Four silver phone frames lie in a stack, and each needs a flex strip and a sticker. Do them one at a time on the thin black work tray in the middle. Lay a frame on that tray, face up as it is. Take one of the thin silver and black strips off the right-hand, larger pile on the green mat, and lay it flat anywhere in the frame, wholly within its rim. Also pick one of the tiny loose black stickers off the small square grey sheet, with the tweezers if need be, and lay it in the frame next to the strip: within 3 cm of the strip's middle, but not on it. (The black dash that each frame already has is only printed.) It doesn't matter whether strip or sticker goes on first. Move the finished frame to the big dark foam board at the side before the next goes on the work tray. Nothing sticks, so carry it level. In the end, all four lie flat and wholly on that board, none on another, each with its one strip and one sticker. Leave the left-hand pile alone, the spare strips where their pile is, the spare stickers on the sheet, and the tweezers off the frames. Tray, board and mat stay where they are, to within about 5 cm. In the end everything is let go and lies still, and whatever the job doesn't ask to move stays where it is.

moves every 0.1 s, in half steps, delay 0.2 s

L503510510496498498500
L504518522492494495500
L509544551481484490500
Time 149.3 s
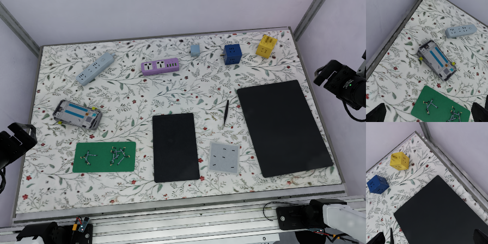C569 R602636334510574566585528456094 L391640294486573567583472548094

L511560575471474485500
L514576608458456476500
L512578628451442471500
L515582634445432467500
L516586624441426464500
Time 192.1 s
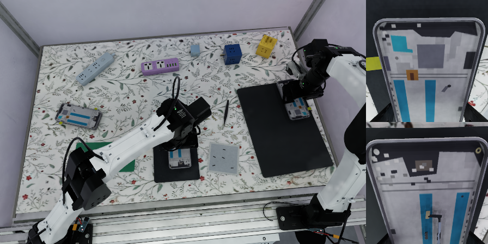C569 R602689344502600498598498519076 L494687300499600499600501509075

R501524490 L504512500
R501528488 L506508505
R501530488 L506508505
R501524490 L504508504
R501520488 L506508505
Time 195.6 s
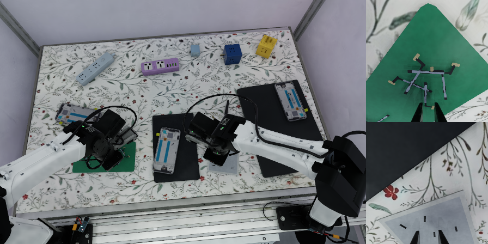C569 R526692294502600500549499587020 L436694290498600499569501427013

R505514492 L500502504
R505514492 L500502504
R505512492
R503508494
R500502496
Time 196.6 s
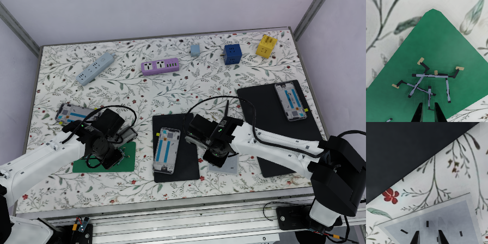C569 R527694293503600499549499587020 L436694291498600499569500427013

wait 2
R500504500498500500500 L498506500498500500500
R500512498498500498500 L498512498496500502500
R502518496496500496500 L496518496494500503500
R502522496495500493500 L497520494493500505500
R505524494495500493500 L497518494494500503500
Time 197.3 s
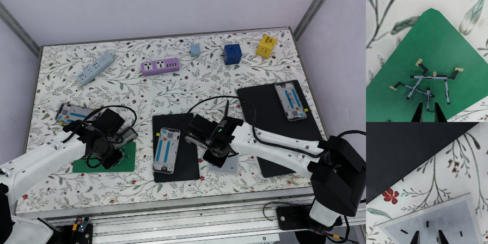C569 R527695293504600499549499587020 L436696290498600497569499427013

R504522496495500493500 L497518494494500503500
R507526495495500493500 L495522491491500505500
R511540491491500489500 L495526491489500505500
R511538491493500489500 L495526491489500505500
R511538491493500489500 L495526489491500505500
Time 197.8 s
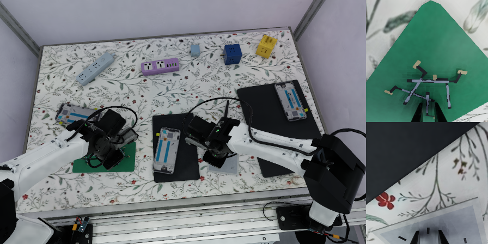C569 R527697292506600497549499587020 L436697290497600495569498427013

R511538491493500489481 L493526487491500505487
R511540491493500489481 L493528487491500505487
R507522495494500495490 L497518490494500501495
R502504498498500500500 L501508492498502500500
R500496498500500502505 L501500490496502500504
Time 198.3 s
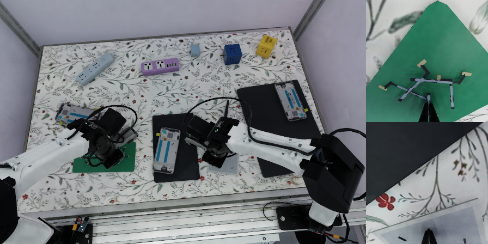C569 R527697292506600497549499587001 L435697291496600495569499428001

R498486500502500504505 L501490490
R498470500503500506505 L501476492496500500500
R496452502503500508505 L503460492498498500500
R505450494503522506505 L520440498498488500500
R515450487503542506500 L541422510502478498500
R526454480504574504500 L584428522508462497500
R537462473504598502500 L615450521506448497500
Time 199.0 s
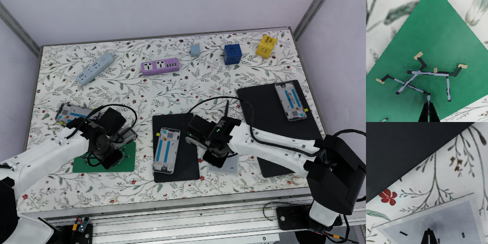C569 R527694292505600498554499584002 L436692291496600493571498430002

R541464472504616502500 L641476517502432498500
R539466472504626502500 L653492521500418500500
R536468475504616502500 L648494524502416500500
R532468477504602502500 L644488526504418500500
R522476484502570502500 L609498518504436500500
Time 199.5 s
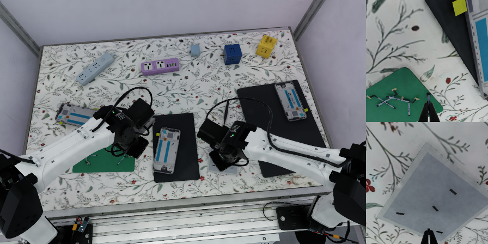C569 R534690287505600498590497544002 L459688297499600497588499452002

R513480491502544502500 L579510510502450502500
R506484497500522502500 L536518497500468504500
R504486496500512502500 L516518496500480504500
R504486496500506502500 L508504497502488502500
R504486496 L510496499504494500500
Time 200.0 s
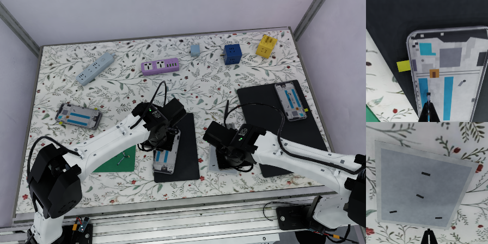C569 R537689285504600498599496510002 L478692300500600498598500480002

R504486496 L510494499
R504490496 L510494499
R502494498 L508494499
L508494499
L508494501
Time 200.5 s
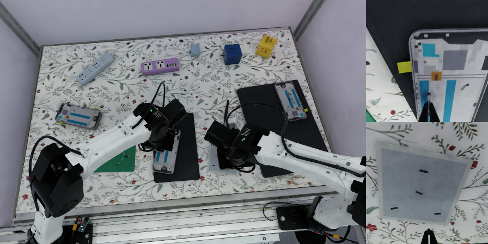C569 R537687285503600499600497508002 L478693300500600498599500483002

L506494501
L506494503
L504496504
L501494506
L501494506
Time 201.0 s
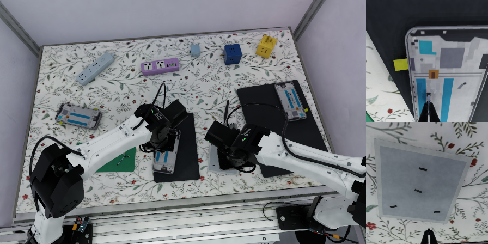C569 R537687285503600498600497508002 L479693299500600498599500484002

L501496506
L500498504
hold
hold
hold
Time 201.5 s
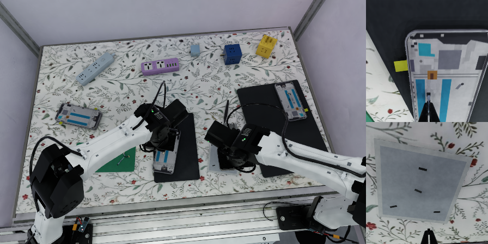C569 R537687285503600498600497508002 L479692300500600499599500484002

L500498500500500500511
L500498500500500500511
L500496500500500500508
L500496500
L502482500502500496500
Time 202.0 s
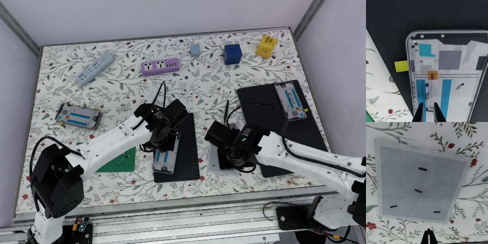C569 R537687285503600498600497508002 L479692300500600499599500484012

L502468502505500494500
R485502505 L496460504505500494500
R473502509500502500500 L491452505505500494500
R438502520500506500500 L462450515503488494500
R411500526500512500500 L433448524502478496500
R376500532502518504500 L390454540502456496540
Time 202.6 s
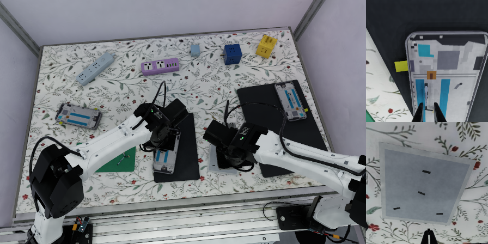C569 R534687287503600498600497508002 L479691301501600500599499484012

R358500535503526506500 L353470546498436500540
R350500538503532508500 L335484549496418500540
R346502540503534510500 L336490551498410500540
R358504537501532510500 L345492548498404498536
R370506532501530508500 L351490544500402498518
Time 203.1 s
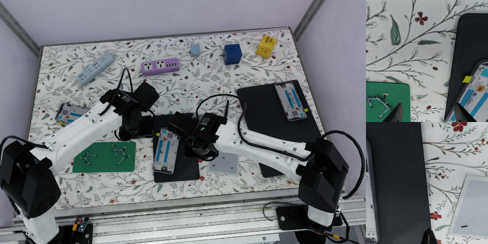C569 R504687296496600502600505498002 L455686311501600500598499522075

R408518519496524500500 L355490545500400498500
R437528510495520491500 L353490542498400500500
R480536496491514485500 L347492542498400500500
R507538489490510483500 L345492544498402500500
R526526484492508483500 L351494544496412500500
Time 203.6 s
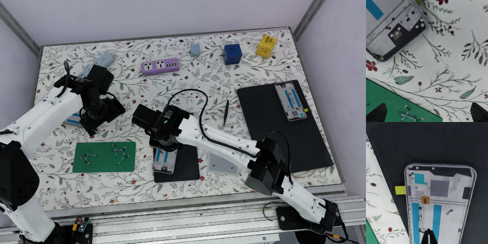C569 R481689303489599505599512488002 L430686321500600500572499569092

R517506490495506491500 L360502541494422499500
R507498495498506496500 L391524524492444499500
R502498496 L419540508490460499500
R502498496 L456544496490478499500
R502502496 L480542496494488499500
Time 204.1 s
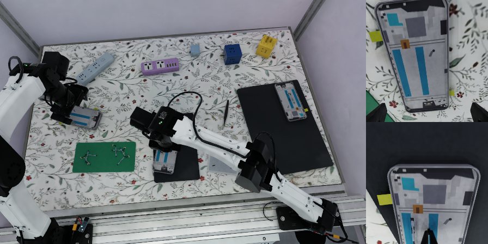C569 R483693302495600502599505486002 L402686332500600502528498596092

R502504496 L490530497496494500500
R502504496 L490520495
L491518489494496499500
L491518487494496499500
L491518485494496499500
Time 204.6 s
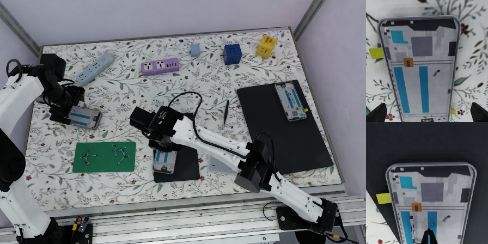C569 R483693301496600501599504483002 L400689334500600502524498597092

L491518485494496499500
L491516485494496499500
L493514487494498499500
L495508491
L498504496
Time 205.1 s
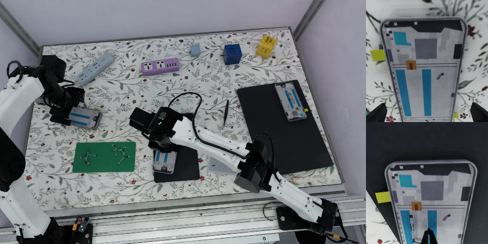C569 R483693301496600501599504483002 L399691333500600500523500597092

hold
hold
hold
R500500502500498500509 L500506498
R500498502500498500509 L500512498500498500500
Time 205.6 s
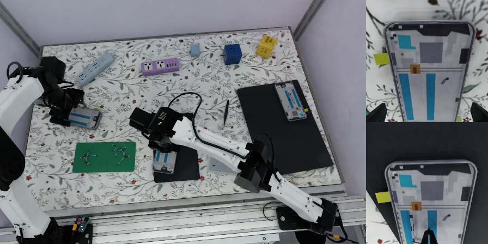C569 R483693301496600501599504483002 L399691332500600499523501597092

R500492502502498502506 L500518498
R498484504 L500520502
R498476504504500504500 L500514504
R496468504503500506500 L499508506
R498472504503498506540 L499502506
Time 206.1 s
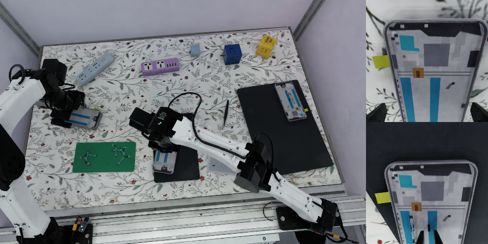C569 R483692301496600501599504483010 L399694331500600498522502597092

R496472504503498506540 L499500506
R496472504503498506540
R494470503503498506540
R496474504503498506539
R496476504503498506521
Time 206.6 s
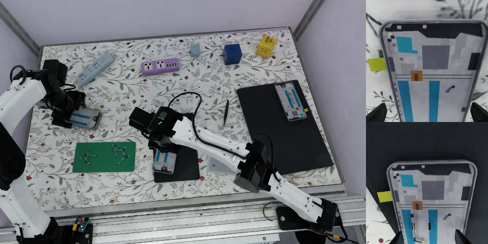C569 R483693301496600501599504483073 L399695331500600499522501598092

R498486502502498504500
R498490502
R498494502502498502500
R498500502500498500500
R498500502
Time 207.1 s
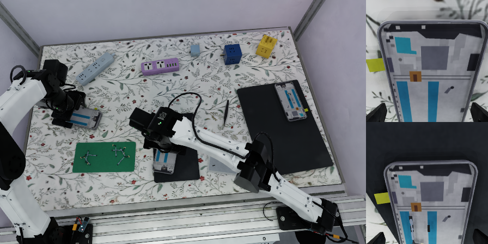C569 R483694301497600501599503483094 L399695332500600499522501598092

R498508502500498500500
R504518498
R502516500498498496500
R502516500
R500508500
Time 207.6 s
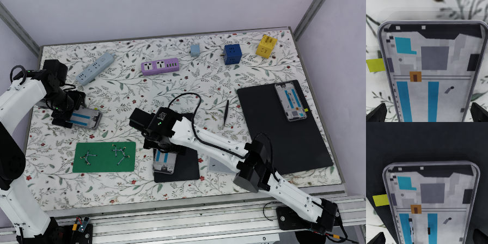C569 R483695301498600501599503483094 L399695332500600499522501598092

R506504499
R504504498
R504504498
R504504498
R504504498
R504504498
R504504498
R504504498
R504504498
R504504498
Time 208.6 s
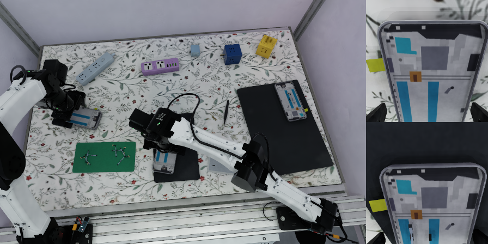C569 R483696301498600501599502484094 L399695332500600499522501598092

R504504498
R504502498
R504502500500500498475 L500498500500500500475
R506502503500500498475 L498498502500500500475
R500502502500500502483 L498498500500502500484
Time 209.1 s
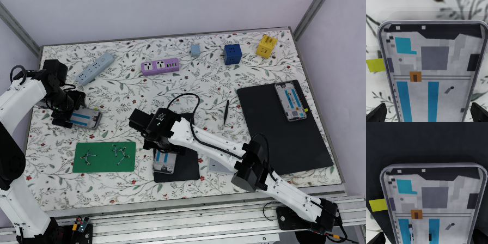C569 R483696301498600501599502484090 L399695332500600499522501598088

R492500503500502504494 L498500500500500500493
R496490502500500504494 L498486500500502500493
R500478498500500504494 L498474498500502500493
R517454494500500504504 L521460492
R533430489 L546448482
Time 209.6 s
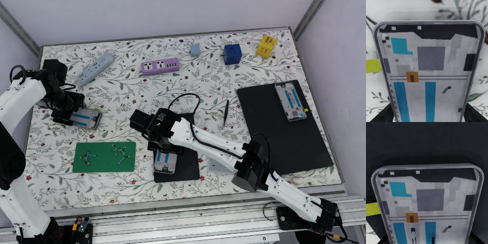C569 R484696301500600500599500485076 L399694332500600500522500598075

R575426491 L594454465498516500490
R596424501501502508500 L635456453500530500490
R621428518506498517500 L670456444504550500490
R627434538510496523500 L679464431504560498490
R630448547511490527500 L674474428502568500490
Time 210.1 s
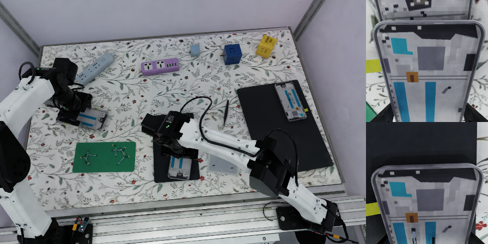C569 R500693295510599495599490487076 L410691329500600498530502595075

R626456546512486525500 L665482431502574498490
R627462542512480523500 L665484433502582498490
R629464540510476521500 L663484433502586498490
R635468539510474519500 L667484437502586498490
R639470537510472519500 L668486440502588498490
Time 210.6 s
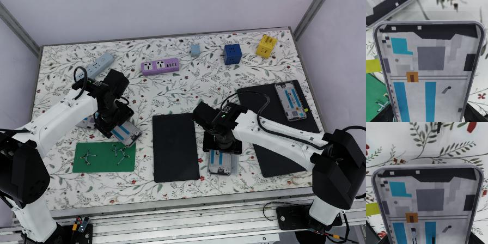C569 R537689298508600494599492492076 L448689316499600498571502570075

R643472534510470517500 L667496437498584502490
R644474532511468515500 L659502433496580504490
R646476532511468513500 L641500437496568504490
R648478532511468511500 L620498439496556504490
R652480530511468509500 L583496448495540506490
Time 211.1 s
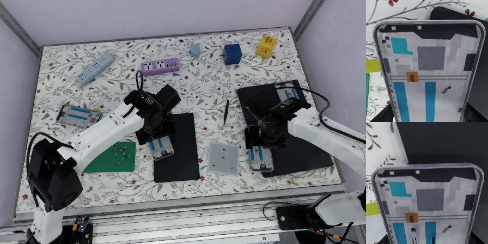C569 R570688301504600494600496502076 L482688307502600501596498527075

R654482531511468507500 L554494459495528506490
R642484528512472505500 L523496470495518506490
R630488526512476505500 L504496476495512506490
R590500525512478503500 L500494480498508504490
R558512524512482503500 L502494482498508502490
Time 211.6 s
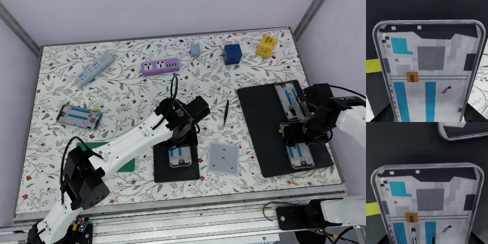C569 R598687303502600494600499509076 L494688302501600500599499511075

R524520524510486503500 L505494484498508502490
R508524523510490503500 L505494484498508502490
R504514522510496503500 L505494486500506500490
R504502524512500501500 L505498490
R504496524512502501500 L503500492
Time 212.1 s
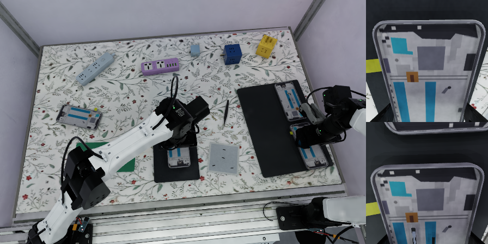C569 R608691303501600494598500519076 L494687301500600499600500509075

R504494522510504503500 L500500496
R504494520510504503500
R504494520508504503500
R502494518508504503500
R500494516506502503500 L502496502
